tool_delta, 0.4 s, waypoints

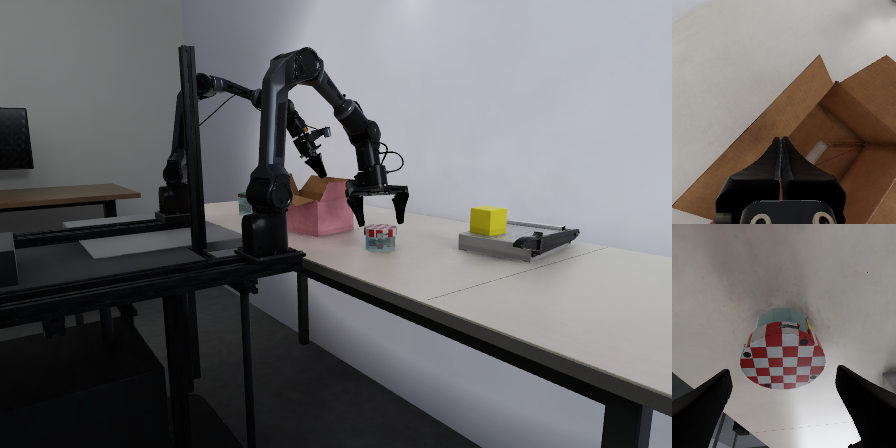R 108 198 1121, 11 95 -29, 93 1 37, 99. L -43 107 1452, 50 87 -4, -7 -1 -100, 0. Camera 271, 0 18 98, 100 1 0

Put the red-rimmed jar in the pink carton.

R502500513499497499501 L500500500500500500500
